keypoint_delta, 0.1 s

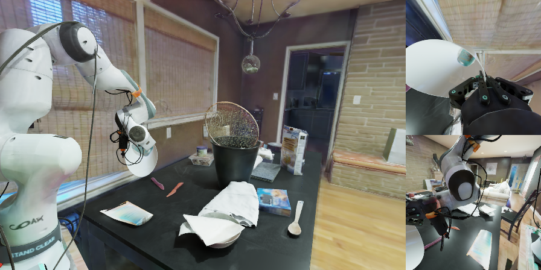R -362 253 1151, -25 23 94, -3 -97 22, 6. Camera 530, 0 21 98, 100 -2 0

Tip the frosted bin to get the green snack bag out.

R507528475497449511499459501
